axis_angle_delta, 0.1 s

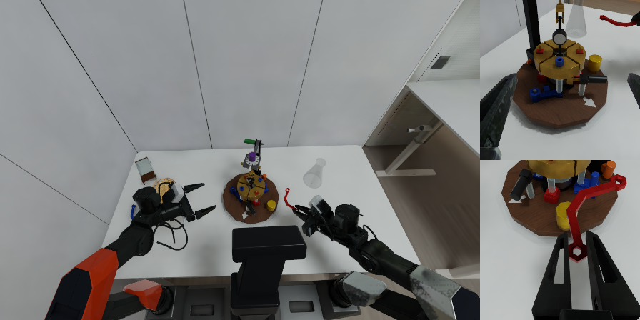R 225 -170 155, 68 62 -39, 68 -73 1, 14. L 260 137 215, 45 -88 -16, -89 -45 1, 91. Camera -75 21 831, 62 0 -79, -3 -100 -2

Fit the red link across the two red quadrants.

right position: -1.4 4.2 0.6; rotation: 0.02 0.16 0.99 5.6; gripper: 0.0
left position: 0.0 0.0 0.0; rotation: -0.31 -0.95 0.03 0.1; gripper: 9.2
